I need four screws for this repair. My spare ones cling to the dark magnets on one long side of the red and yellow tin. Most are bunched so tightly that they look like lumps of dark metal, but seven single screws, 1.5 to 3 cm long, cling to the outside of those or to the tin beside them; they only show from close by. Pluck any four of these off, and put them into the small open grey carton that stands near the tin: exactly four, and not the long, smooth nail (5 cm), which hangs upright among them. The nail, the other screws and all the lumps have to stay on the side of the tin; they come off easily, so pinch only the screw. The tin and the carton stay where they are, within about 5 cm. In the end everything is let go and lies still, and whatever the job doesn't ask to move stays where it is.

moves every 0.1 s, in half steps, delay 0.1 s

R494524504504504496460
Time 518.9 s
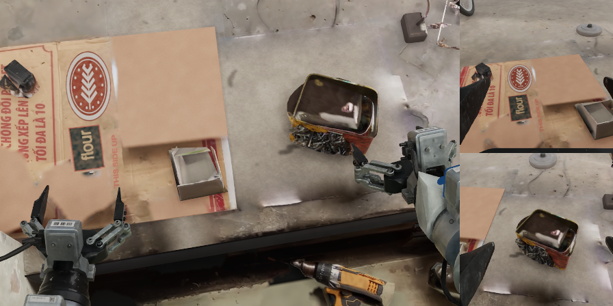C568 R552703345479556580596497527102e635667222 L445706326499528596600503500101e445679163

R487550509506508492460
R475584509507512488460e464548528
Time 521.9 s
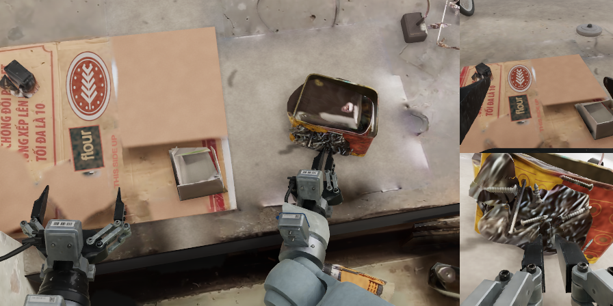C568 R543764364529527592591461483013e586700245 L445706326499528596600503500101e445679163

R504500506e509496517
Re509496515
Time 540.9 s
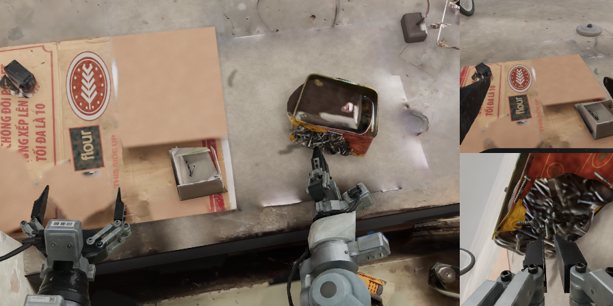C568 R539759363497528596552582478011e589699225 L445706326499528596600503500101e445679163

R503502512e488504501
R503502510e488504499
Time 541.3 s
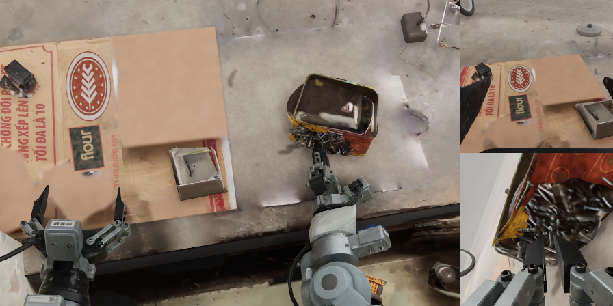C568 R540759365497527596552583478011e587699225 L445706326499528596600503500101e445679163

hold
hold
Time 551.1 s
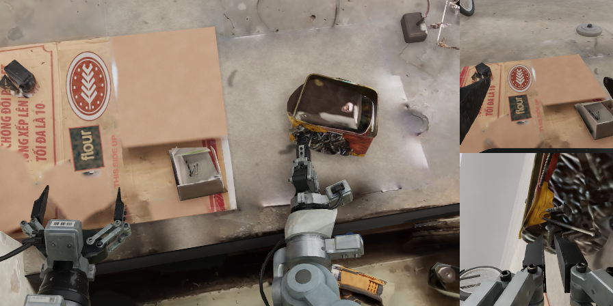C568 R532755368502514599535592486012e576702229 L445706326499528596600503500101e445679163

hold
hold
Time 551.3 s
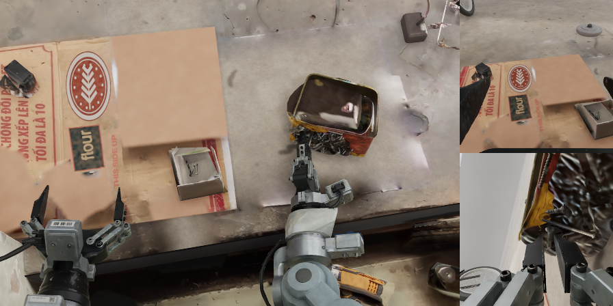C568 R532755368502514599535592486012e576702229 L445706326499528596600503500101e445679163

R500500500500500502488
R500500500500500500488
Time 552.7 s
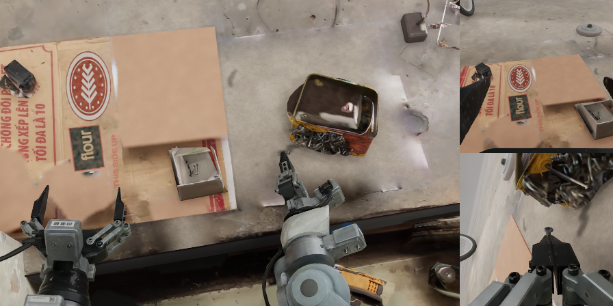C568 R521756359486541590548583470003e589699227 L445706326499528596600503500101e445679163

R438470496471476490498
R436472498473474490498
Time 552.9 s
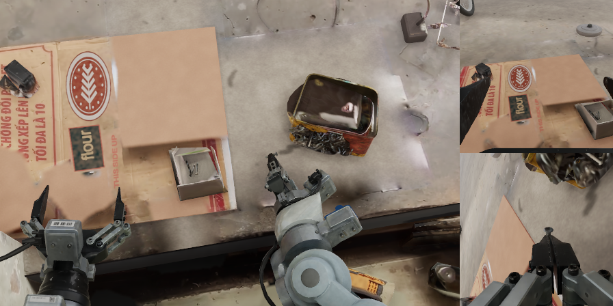C568 R515755358481552583553577464003e592699231 L445706326499528596600503500101e445679163

R436474498472474492498
R438478498471476490498
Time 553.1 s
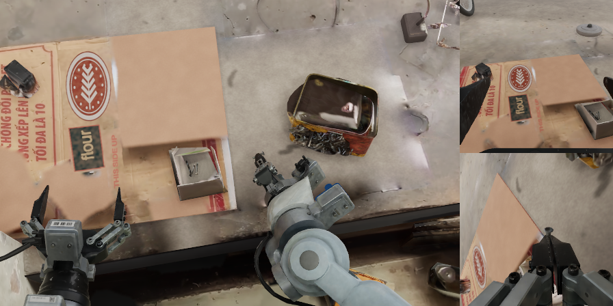C568 R508754357476562574560570461003e592698237 L445706326499528596600503500101e445679163

R442480502471476490498
R436480502471474490498e476492597
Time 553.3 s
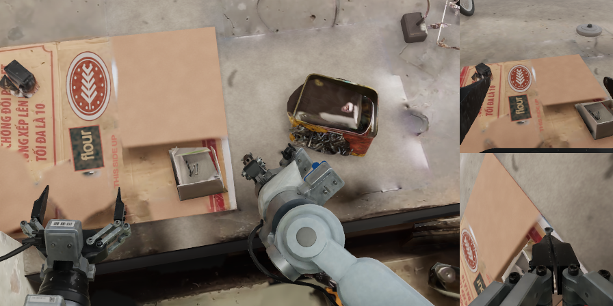C568 R502753356472572564566563458003e590698245 L445706326499528596600503500101e445679163

R442488502471476488498e470486602
R444492503471476488498
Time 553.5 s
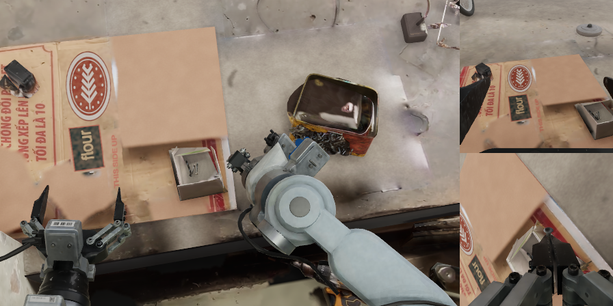C568 R496752355469579552572556458003e587698254 L445706326499528596600503500101e445679163

R442500497469476488498
R446504497469476488498
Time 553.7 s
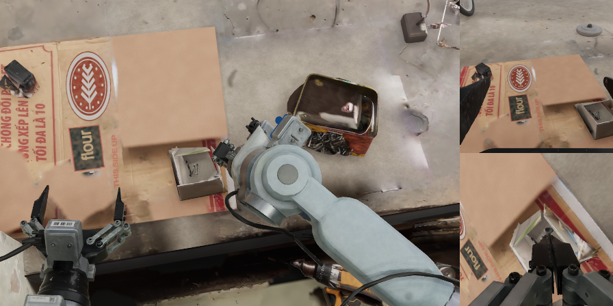C568 R490752354468586540578548459003e582696264 L445706326499528596600503500101e445679163

R460506498477480491498e467466586
R476506501484488493498e489464576
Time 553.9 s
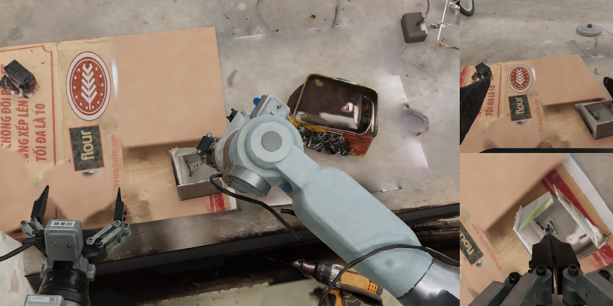C568 R483752353468591527582541461003e577694272 L445706326499528596600503500101e445679163

R496508504492494494498
R500504504
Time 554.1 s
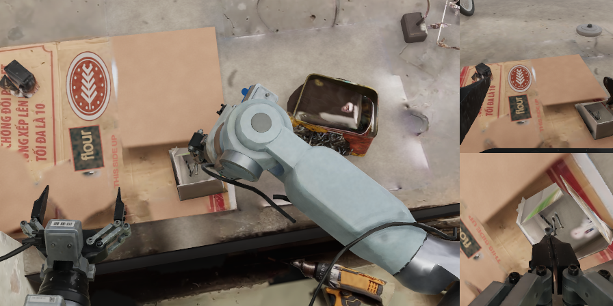C568 R481753353469592522584538462003e576691278 L445706326499528596600503500101e445679163

hold
hold
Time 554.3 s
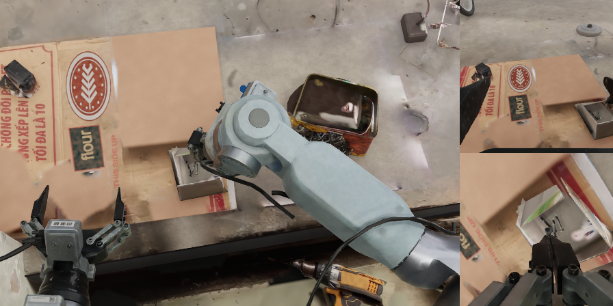C568 R482753354470593522585537462003e576690279 L445706326499528596600503500101e445679163

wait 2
R498522500
R494544502
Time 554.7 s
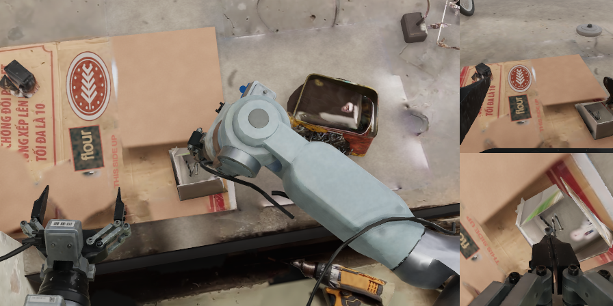C568 R481753354470593521585537462003e575690279 L445706326499528596600503500101e445679163

R496550500
R498544498e507490516
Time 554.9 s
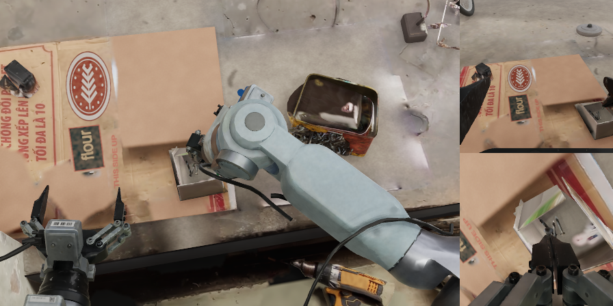C568 R480758354469593522585537462003e575690279 L445706326499528596600503500101e445679163

R500524500e511488519
R508508506
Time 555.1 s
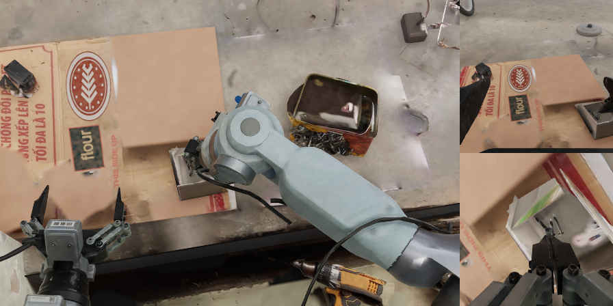C568 R480761353469593521585537462003e575690280 L445706326499528596600503500101e445679163

R502500504
hold
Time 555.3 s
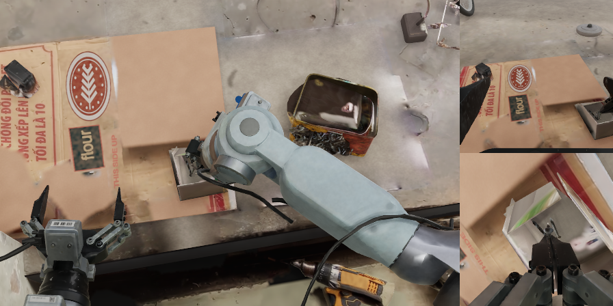C568 R480762354470593521585536462003e576689281 L445706326499528596600503500101e445679163

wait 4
R502500500500500500514
R502500502500500500510
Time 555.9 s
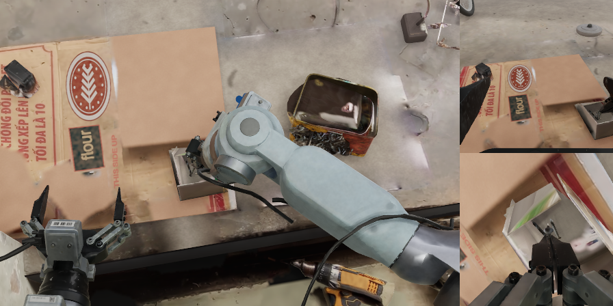C568 R480762354470593521585536462004e576689281 L445706326499528596600503500101e445679163

R500500500500500500507
Re506494508
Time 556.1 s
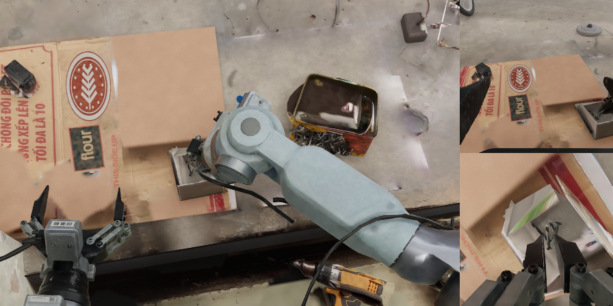C568 R481762354470593521585536462011e576689281 L445706326499528596600503500101e445679163

Re506494508
hold
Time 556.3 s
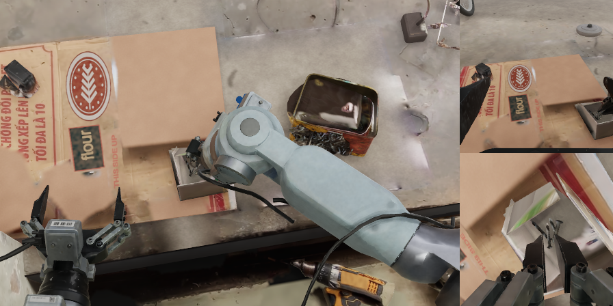C568 R480762354470593521585536462012e576689282 L445706326499528596600503500101e445679163

hold
hold
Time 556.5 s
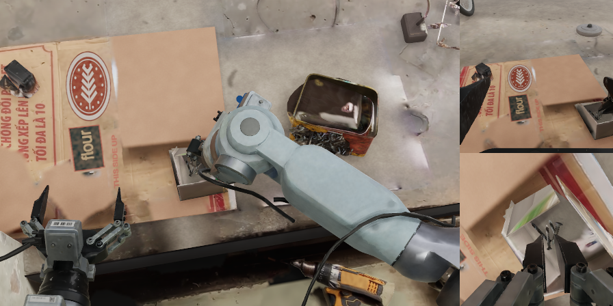C568 R480762354470593521585536462012e577688282 L445706326499528596600503500101e445679163

hold
R500472498500500500508
R502446498500500500508
R508414496502500500506
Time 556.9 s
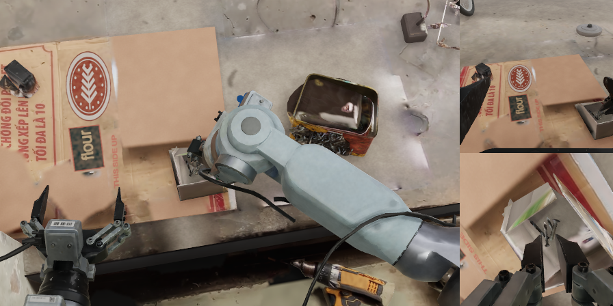C568 R481760353471593521585535462016e577688282 L445706326499528596600503500101e445679163

R517398491e541476524
R515414489e544472527
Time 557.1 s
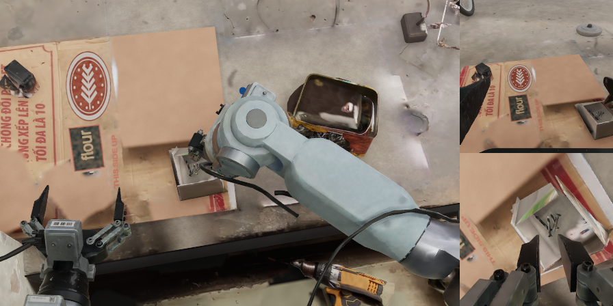C568 R483751352471594520585535461019e580687284 L445706326499528596600503500101e445679163

R512436493
R507472488
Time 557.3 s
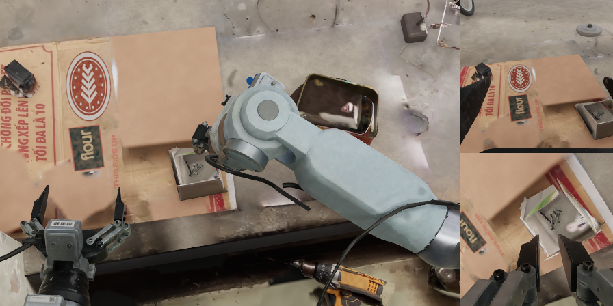C568 R485743352471593521585536461019e584684286 L445706326499528596600503500101e445679163

R500488496
hold
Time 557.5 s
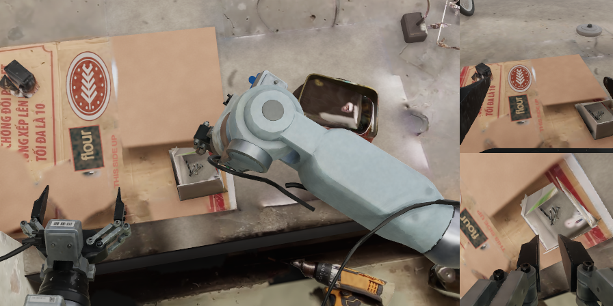C568 R485741351470593521585536462019e585684286 L445706326499528596600503500101e445679163

hold
hold
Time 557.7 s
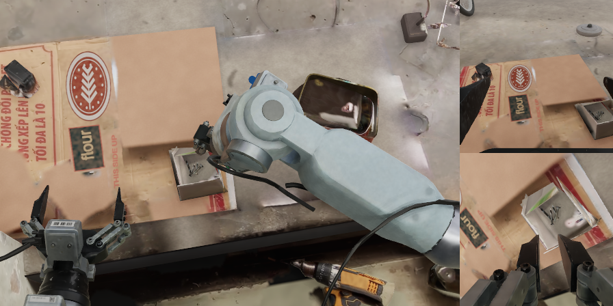C568 R485741351470593521585536462019e585684286 L445706326499528596600503500101e445679163

hold
hold
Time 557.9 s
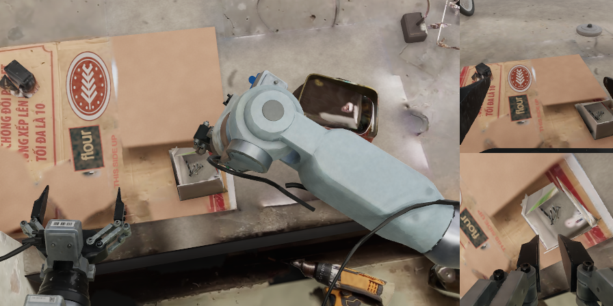C568 R485741351470593521585536462019e585684286 L445706326499528596600503500101e445679163

hold
hold
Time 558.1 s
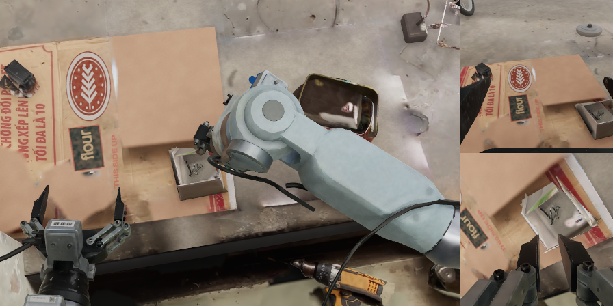C568 R485741351470593521585536462019e585684286 L445706326499528596600503500101e445679163

hold
hold
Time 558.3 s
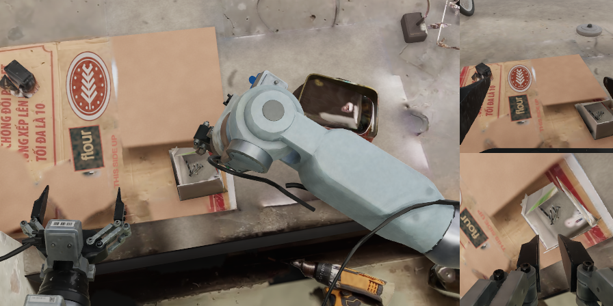C568 R485741351470593521585536462019e585684286 L445706326499528596600503500101e445679163

hold
hold
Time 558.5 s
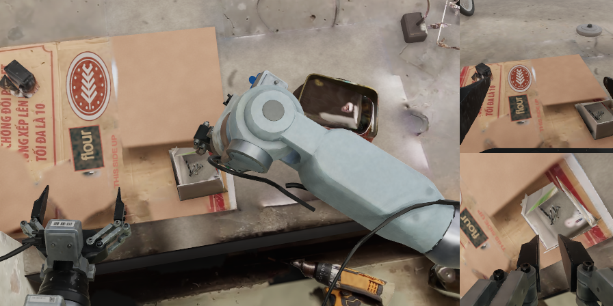C568 R485741351470593521585536462019e585684286 L445706326499528596600503500101e445679163

hold
hold
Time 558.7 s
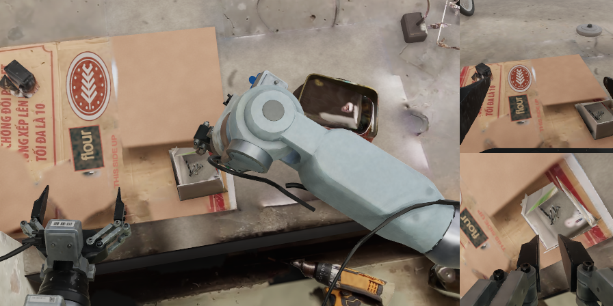C568 R485741351470593521585536462019e585684286 L445706326499528596600503500101e445679163

done
